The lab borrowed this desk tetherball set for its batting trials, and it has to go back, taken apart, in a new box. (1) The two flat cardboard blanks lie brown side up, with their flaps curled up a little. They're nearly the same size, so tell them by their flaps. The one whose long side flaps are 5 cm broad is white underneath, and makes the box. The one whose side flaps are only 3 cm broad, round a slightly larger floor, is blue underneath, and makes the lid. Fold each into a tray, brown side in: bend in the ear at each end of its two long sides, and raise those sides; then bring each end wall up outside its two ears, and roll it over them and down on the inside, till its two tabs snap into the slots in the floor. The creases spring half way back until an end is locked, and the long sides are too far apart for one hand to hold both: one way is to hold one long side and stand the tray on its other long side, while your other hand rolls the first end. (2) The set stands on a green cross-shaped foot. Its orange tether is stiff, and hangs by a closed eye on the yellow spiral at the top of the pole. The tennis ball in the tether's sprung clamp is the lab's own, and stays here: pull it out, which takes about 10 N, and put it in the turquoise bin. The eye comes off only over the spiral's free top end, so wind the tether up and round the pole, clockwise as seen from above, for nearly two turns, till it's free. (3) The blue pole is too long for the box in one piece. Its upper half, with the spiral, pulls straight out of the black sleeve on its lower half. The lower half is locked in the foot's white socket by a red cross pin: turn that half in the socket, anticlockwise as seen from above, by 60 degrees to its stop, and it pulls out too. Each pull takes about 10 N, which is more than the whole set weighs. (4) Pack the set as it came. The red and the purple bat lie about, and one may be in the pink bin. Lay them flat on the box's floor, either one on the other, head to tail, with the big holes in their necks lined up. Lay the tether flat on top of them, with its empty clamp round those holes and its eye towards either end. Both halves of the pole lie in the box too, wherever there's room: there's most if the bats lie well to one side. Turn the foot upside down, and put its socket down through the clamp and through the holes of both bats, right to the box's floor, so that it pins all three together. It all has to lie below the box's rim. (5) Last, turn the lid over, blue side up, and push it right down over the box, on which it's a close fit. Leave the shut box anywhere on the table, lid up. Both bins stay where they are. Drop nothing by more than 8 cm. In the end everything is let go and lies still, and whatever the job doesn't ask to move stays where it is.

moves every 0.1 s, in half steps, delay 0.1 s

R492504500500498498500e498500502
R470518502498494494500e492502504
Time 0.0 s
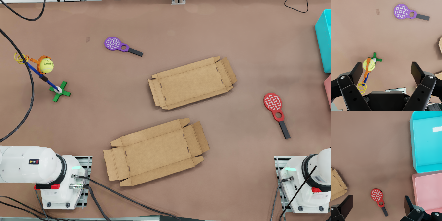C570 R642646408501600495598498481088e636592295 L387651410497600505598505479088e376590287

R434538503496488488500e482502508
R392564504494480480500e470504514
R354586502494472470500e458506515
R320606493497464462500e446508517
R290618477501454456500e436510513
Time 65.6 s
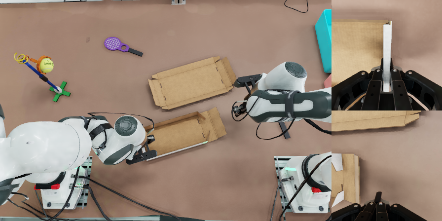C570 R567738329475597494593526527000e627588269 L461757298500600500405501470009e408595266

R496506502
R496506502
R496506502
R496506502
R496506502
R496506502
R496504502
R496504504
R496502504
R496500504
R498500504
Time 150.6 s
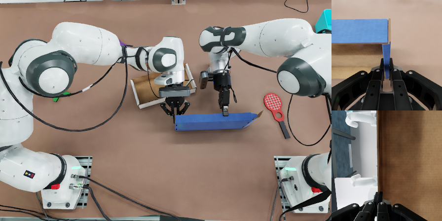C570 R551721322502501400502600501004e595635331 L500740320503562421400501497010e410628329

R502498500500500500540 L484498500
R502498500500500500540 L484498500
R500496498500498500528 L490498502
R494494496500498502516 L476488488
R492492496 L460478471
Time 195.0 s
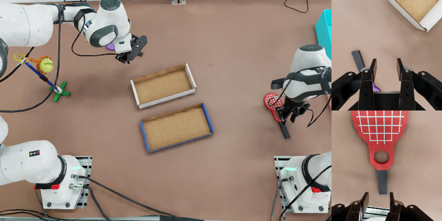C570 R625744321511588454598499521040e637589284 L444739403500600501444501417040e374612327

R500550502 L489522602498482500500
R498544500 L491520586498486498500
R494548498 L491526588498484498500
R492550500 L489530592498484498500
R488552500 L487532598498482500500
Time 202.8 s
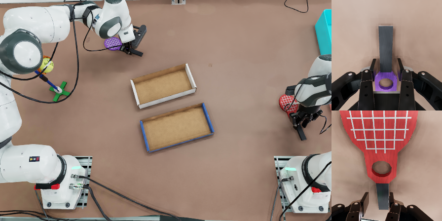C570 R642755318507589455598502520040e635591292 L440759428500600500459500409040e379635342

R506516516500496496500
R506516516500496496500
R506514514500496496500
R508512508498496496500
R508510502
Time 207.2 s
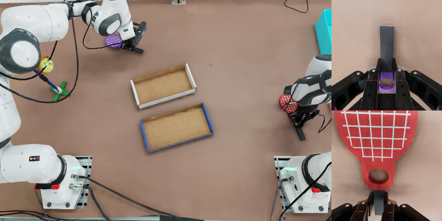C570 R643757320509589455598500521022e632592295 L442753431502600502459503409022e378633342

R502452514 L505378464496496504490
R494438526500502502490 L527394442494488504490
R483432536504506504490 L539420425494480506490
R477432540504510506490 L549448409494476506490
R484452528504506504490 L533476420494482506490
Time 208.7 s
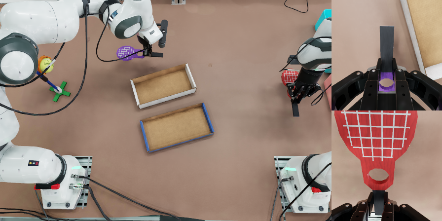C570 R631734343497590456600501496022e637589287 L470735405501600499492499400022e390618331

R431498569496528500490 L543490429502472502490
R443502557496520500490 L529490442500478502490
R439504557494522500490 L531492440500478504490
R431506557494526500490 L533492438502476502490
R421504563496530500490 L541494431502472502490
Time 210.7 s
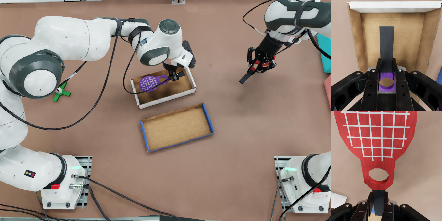C570 R583726375468589467571499430022e619596302 L495745379500600499529499404022e406620325

R399530559502536500490 L490536500
R403530557502534500490 L490534502
R401530559502536500490 L490534502
R401530559502536500490 L492534504
R405532555502534498490 L492532504
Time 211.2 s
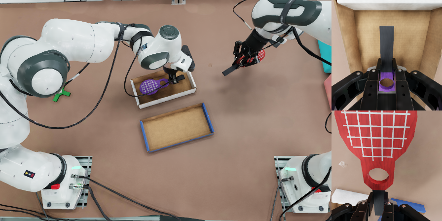C570 R567726383461589475554500416022e614599304 L495752378501600498529498404022e407623327

R427532543502526498490 L492522504
R435534539502522500490 L494514506
R443532537502520500490 L494508506
R447532535502518500490 L494504508
R450532533502516500490 L494502508
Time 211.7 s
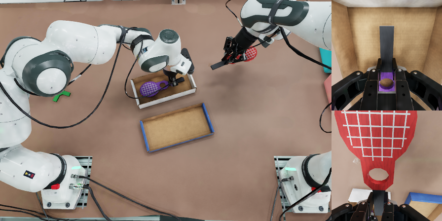C570 R556725389459589480541499409022e610601306 L495756378501600498529498404022e408625328

R454532529502514500490 L494502508
R458532527502514500490 L494502508
R460532525502512500490 L494504508
R462532523504512500490 L496504508
R462534521504510500490 L496504508
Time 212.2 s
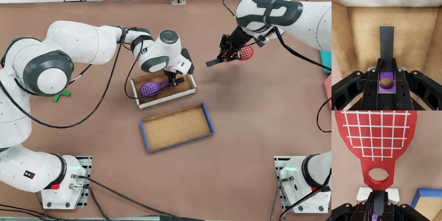C570 R551725392458589483534498406022e608602306 L495757378501600498529498404022e408625328

R464534519502510500490 L496502508
R470534518502508500490 L496500508
R476534518502506500490 L496500508
R480534516 L496498506
R480532514 L496496504
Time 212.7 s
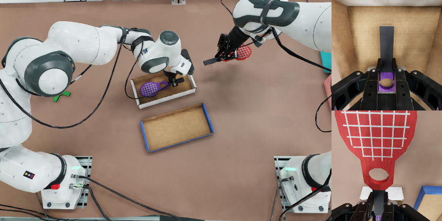C570 R549725393457589484532498405022e607603307 L495758378500600499530499405022e409626328

R480532514 L496496504
R480532514 L496496504
R484530512 L496494502
R490524508 L496494500
R496512506 L496496498
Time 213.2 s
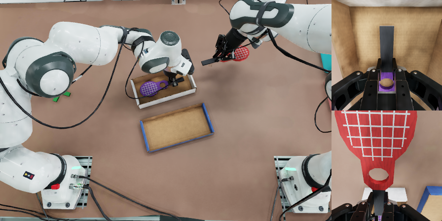C570 R546729394457589486529499404022e605604308 L495758379500600500530501405022e409626328

L496496498
R504492502 L496498496
R504490498 L496498496
R504492496 L496500496
R502494492 L496500496
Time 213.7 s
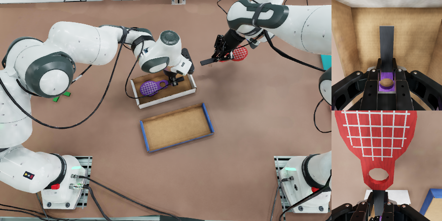C570 R546730396457589486530500404022e603606309 L495757379500600501530501405022e409625328

R502494492 L496500494
R500494492 L496500494
R500494492 L496500496
R500494492
R502494492
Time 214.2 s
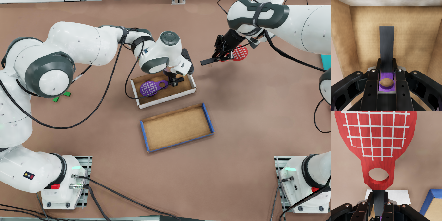C570 R546730396457589487530500405022e603605309 L494757379500600501530501404022e409625328

R502496490
R502498492
R502500494
R502502496
hold
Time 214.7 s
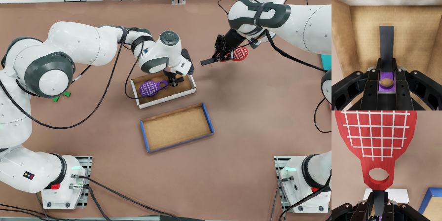C570 R546729395457589486530500405022e604605308 L494757379499600501530501404022e409625327

hold
hold
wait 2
L500500500498500500514
L500500500498500500512
L500500500498500500512
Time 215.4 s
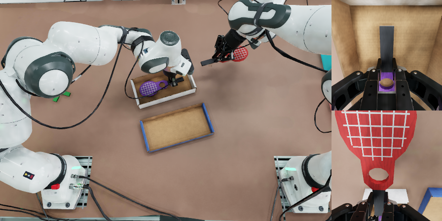C570 R546729394457589486530499405022e604605308 L494757379499600501530501404026e409625327

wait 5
L504500498
L504500498
L504500498
L504470500
L504440500
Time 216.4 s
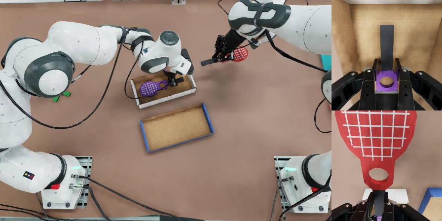C570 R546729394457589486530499405022e604605308 L494757379499600500530501405034e409624327

L502412502
L498420502
L482422510502494500500
L466428516502486500500
L452430517500482500500
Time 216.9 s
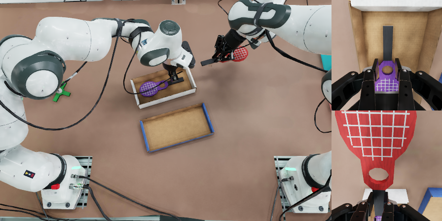C570 R546729394457589486530499405022e604605308 L494744380500600500531500405034e406619324

L432446525500474500500
L418462531500468500500
L414476531500464500500
L410486533502460500500
L412488533502458500500
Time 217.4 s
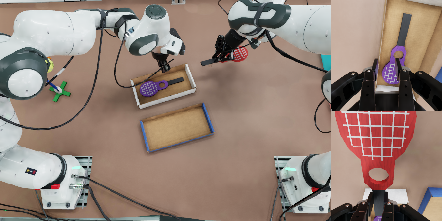C570 R546729394457589486530499405022e604605308 L482734387500600499545499411034e399613322

L415488535504460500500
R472502494 L421486535504460500500
R442502483 L423484537504460500500
R416504477 L425484537504460500500e486474474
R424506481 L442488527506468498500e492478476
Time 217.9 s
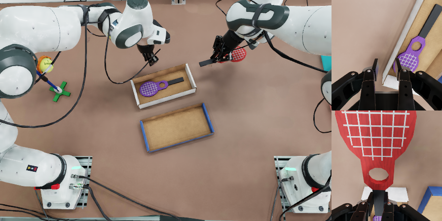C570 R543729393457589486531500405022e603605308 L467732394499600498564499423034e394609320

R422508481 L442488527506468500500
R420512485498506500490 L442486529506466500500
R412514485498506500490 L435484535506464500500
R428516491498506500490 L446488529506470498500
R422520491498506500490 L440488531506468498500
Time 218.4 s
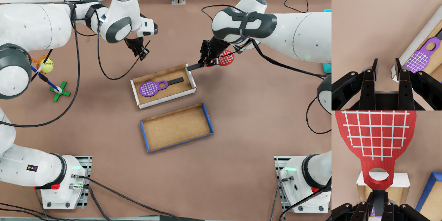C570 R528728387457589486533501406022e600605306 L455730400499600498577499436034e391607318

R418520491498508500490 L438488533506466498500
R408520489498508500490 L429486537506462500500
R422518493498506498490 L444486531506468500500
R418518491498506498490 L442486531504468500500
R416520491498506498490 L440486531504466500500
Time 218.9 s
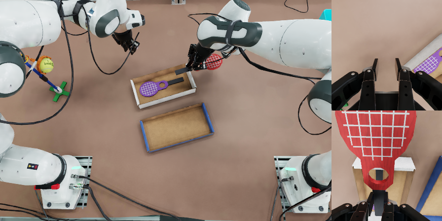C570 R514729383457589486533501405022e595608305 L444728407499600498587500450034e388606318

R408520487498506498490 L431484535504464500500
R424520491498506498490 L442486529504470500500
R422520491498506498490 L440484531502468500500
R418522491498506498490 L438484531502466500500
R408520489498506498490 L431482537502462500500
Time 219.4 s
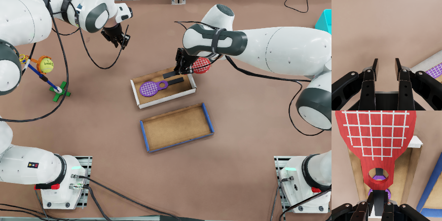C570 R500730379456589486532501405022e589612304 L432726412500600499594500466034e385605318

R424520493498506498490 L446484531502468500500
R422522491498504496490 L442482533502468502500
R420524491498504496490 L440482533502466502500
R410522489498504496490 L431482537502462502500
R428522493500504496490 L446484533502470500500
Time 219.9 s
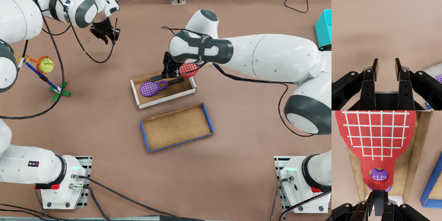C570 R485730374455588486531501405022e584616304 L420725417500600499599500484034e382605318

R436530493500504494490 L438484533502466500500
R442536497500504494490 L430484533502462500500
R446536497500504494490 L425484535502460502500
R462544503500504494490 L415484535502460502500
R478550508500504494490 L412484535502458500500
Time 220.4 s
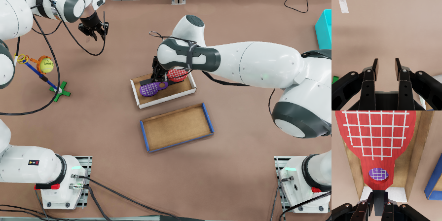C570 R473732370454588485531500405022e579622304 L407723422500600499600500503034e379605318

R490552512500504494490 L418486531502458500500
R496554512500504494490 L414488529502458500500e494502502
R496554512 L412488527502456502500
R496552510 L418488525502460502500
R494552510 L418488523502458502500
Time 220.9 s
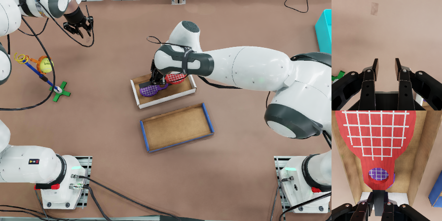C570 R472739370456589486531500405022e576626304 L390721426501600499596500527034e376605319

R494554510 L416488523502458502500
R494552512 L416488521502458502500
R494546512 L410490519502458502500
R494540512 L408492517502458502500
R494532510 L410494515502458502500
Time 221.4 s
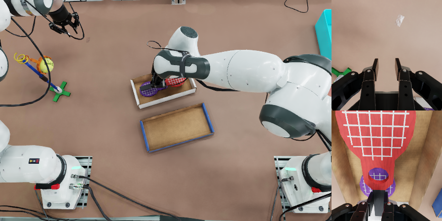C570 R472746370457589487530500405022e574630306 L374720428500600499588500548034e373605319

R494524510 L408496515502458502500
R494518508 L406496513500458502500
R494516508 L408498513500458500500
R494514508 L406500515502458500500
R496514508 L404502515502458502500
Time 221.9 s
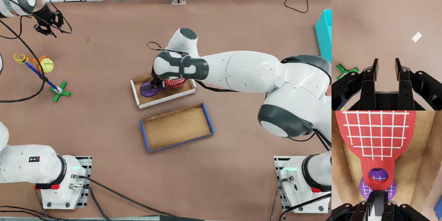C570 R472748371457589487530500405022e574631306 L356719428501600499574500567034e369605318

R496514508 L406504515502458502500
R498512508 L406506511500458500500
R498506504 L404506509500456500500
L410508507500458500500
L410508501500456498500
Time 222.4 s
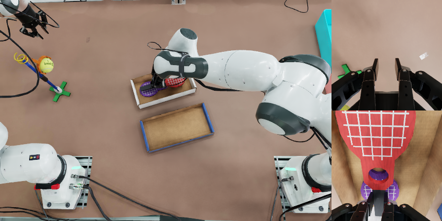C570 R472750372456589486529499404022e574633308 L339719426502600499556500583034e365605319

R500496496 L412510493500454496500
L424508493500460496500
R504498498 L424510481500460492500
R504498498 L424512471500456490500
R504498498 L436512475500462492500
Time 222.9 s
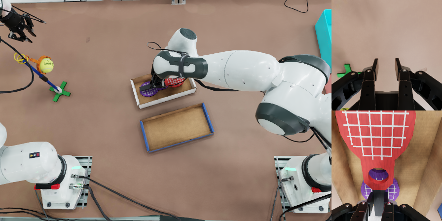C570 R471750372456589486529500404022e573633308 L325720422507600500535498594034e361606319

R504498498 L439516461500460490500
R504498498 L443518449498458486500
R504498498 L455516453498464488500
R504498498 L457514439500464486500
R504498498 L461512429500462484500
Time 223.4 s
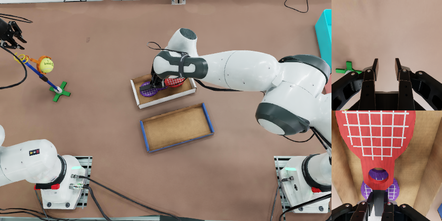C570 R471750372456589486529500404022e573633308 L315723414517599502513496599034e356606317

R504498498 L469508436500466486500e498482474
R504498498 L469506424500466484500
R504498498 L473506418502464482500
R504498498 L479504426502470484500
R504498498 L477506418502470482500
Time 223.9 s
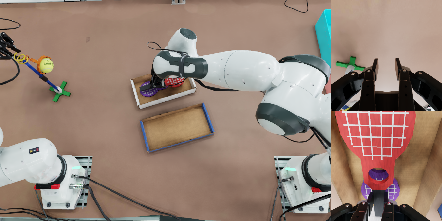C570 R471750372456589486529500404022e573633308 L309726402529596506492496600034e353604313

R504498498 L477506412502468480500
R504500498 L479506422502472482500
R504500498 L483510414504472478500
L491512412504470476500
L495510424504474480500
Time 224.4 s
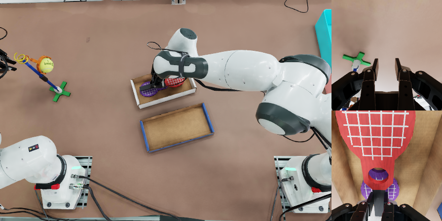C570 R471749372456589486529500404022e574633308 L306728388541590514473497596034e350602308

L511516424504476478500
L529520426506476474500
L531518436506480478500
L545522441508484478500
L557522449508488478500
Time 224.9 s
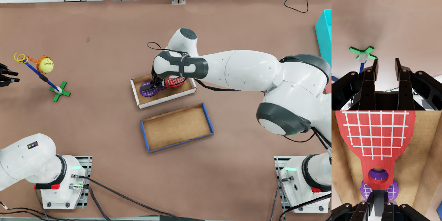C570 R471749372456589486530500404022e574633308 L311733376554581523461500592034e347601304

L551516461508490484500
L559518465508492484500
L566520469508494484500
L554514473506496486500
L556518473506496486500
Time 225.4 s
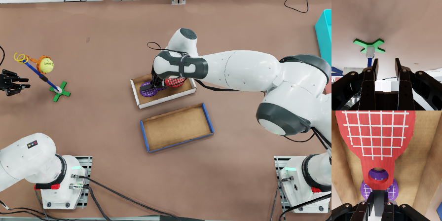C570 R471749372456589486530500404022e574633308 L323737371564571529458501591034e346601303

L552518475506496488500
L550520475506496488500
L532518478504496492500
L526518478502496494500
L520518482502496494500
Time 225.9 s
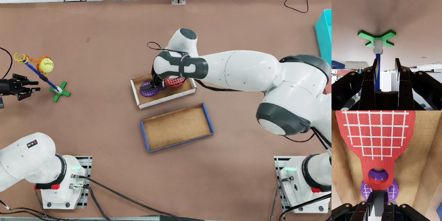C570 R471749372456589486530500404022e574633308 L334739368570563533458500591034e346601303

L518520482502496494500
L516522482500496494500
L512522484500496496500
L510522484
L510522486500496496500
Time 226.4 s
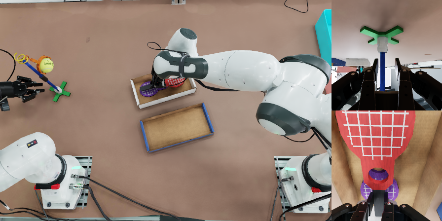C570 R471749372456589486530500404022e574633308 L339740367573559534458499591034e345601304

L510520484
L506520484
L500520486
L496516488
L494516490
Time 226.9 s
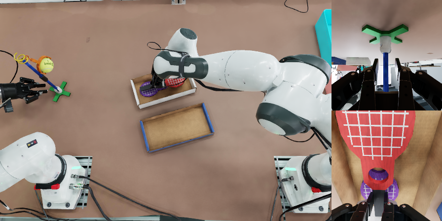C570 R471749372456589486530500404022e574633308 L342741366574557535458499591034e345602304

L492514490
L492514488
L492514490
L492512492
L494510496
L496508498
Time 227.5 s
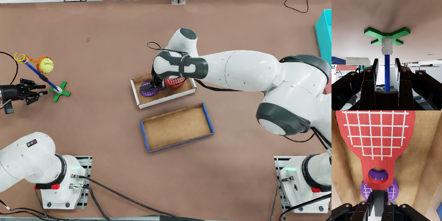C570 R471749372456589486530500404022e574633308 L341742365574557536456500590034e344602305

L496504500
hold
hold
hold
hold
R498510500500498500490 L514510508500500500528
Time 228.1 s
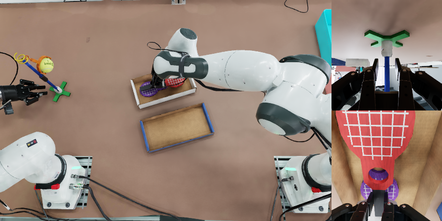C570 R471749372457589486530500404022e574633308 L341743365573558536456500590034e344602305

R496518500 L528522516500500500528
R494524502500496500490 L538530521500500500526
R494530502 L542534519500502498512
R492526502 L532526512
R490524504 L526522510
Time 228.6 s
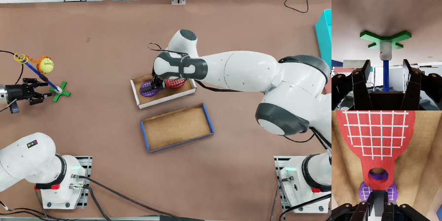C570 R472751371457589486530499405022e573633308 L345746367573557536456500590062e345604307

R486520506 L520518510
R484518508502496504490 L518516512
R484514508502496504490 L516512512
R484514508502496504490 L516512510
R484514508502496504490 L516512510
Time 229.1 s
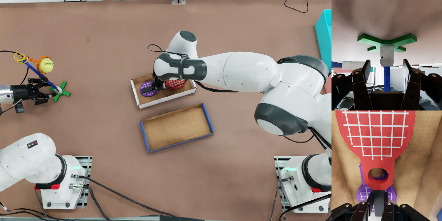C570 R473753371458590485530498405022e573634308 L348749369574557536456500590062e344605310

R484514508502496504490 L516512510
R484512508502496504490 L518514510
R484512508 L516512510
R488508510 L512508508
R492506508 L508506506
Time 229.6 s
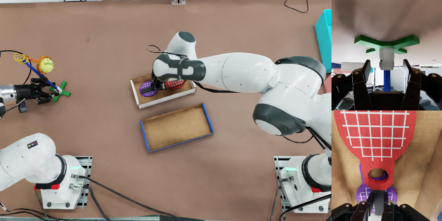C570 R471754371458589485531499405022e572636308 L351751370574557536456500590062e344606311

R498506506 L504502506
R502506504 L504502506
R504506502 L504502506
R504506502 L504502506
R504506502 L502502504
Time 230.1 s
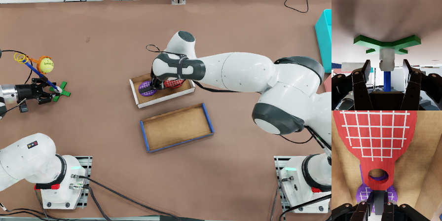C570 R470754372457589485532500405022e572637309 L351751370574557536456500590062e345606311

R504506502
R504506502
R504506502 L496500502
R504506502 L496500502
R504506502 L496500502
R504506502
R504506502
R504506502
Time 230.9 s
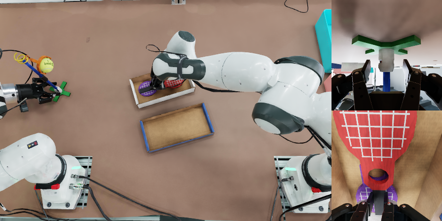C570 R470754372457589485532499405022e572637309 L351752370574557536456500590062e345606312

R504506502
R506502502
R506500504
R508502504
R510506504
R510506504
R508506504
R510506504
R508506504
R508506504
R510506504
R508506504
R508504504
R510502504
R512500506
R514502506
R514506506
R514506504
R512504504
R512504504
R512504504
R512506504
R512504504
R512504504
R512504504
R508500502
R504496500
R502492498
R498488498
R496488500
R494490502
R494490504
R492490506
